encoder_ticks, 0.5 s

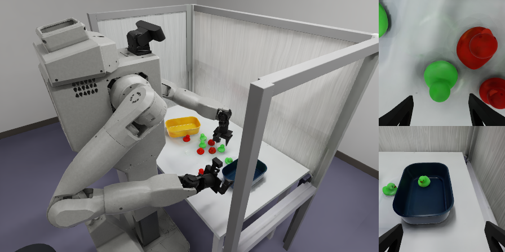R joints 55 1 -23 137 -12 -13 16, 282 -351 186, 94 -2 -34, -1 -100 2, 89. L joints 57 20 -84 -80 -32 -5 79, 555 -55 65, 1 1 -100, -39 92 1, 60. Camera -279 -844 966, 49 67 -56, 81 -59 0
2677,2063,1788,3601,1917,1905,2236,89,2698,2277,1087,1141,1688,1987,2944,60

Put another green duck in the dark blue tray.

2677,2063,1788,3601,1917,1905,2236,89,2677,2262,1071,1188,1669,1967,2897,61
